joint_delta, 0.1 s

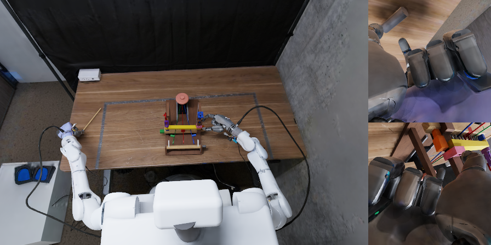R joints -66 -37 -3 -98 -10 20 22, 513 -132 136, 6 76 -64, -100 4 -5, 39, tips -64 -142 237, -60 -189 237, -27 -148 136, -6 -149 133, 15 -156 127. L joints 56 38 -13 -79 45 19 -25, 555 635 37, 23 -13 -96, 48 88 0, 29, tips -54 153 229, -53 190 229, -23 156 128, -5 159 123, 14 165 116. Camera -113 17 1304, 48 -2 -87, -4 -100 0

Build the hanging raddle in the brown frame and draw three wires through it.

R500500500500500500500502t500499500i500500500m500500500 L490494509518502499506503i500500500r500500500
